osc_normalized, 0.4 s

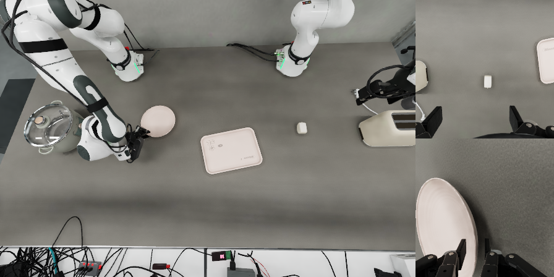R 440 -350 34, -52 36 -77, 63 -44 -63, 29. L 506 530 438, -6 3 -100, -1 -100 -3, 89. Camera 798 37 937, -34 -4 -94, 0 100 -5

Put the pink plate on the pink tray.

[0.000, 0.000, 0.000, -0.003, -0.002, 0.001, 1.00, 0.000, 0.000, 0.000, 0.000, 0.000, 0.000, -1.00]
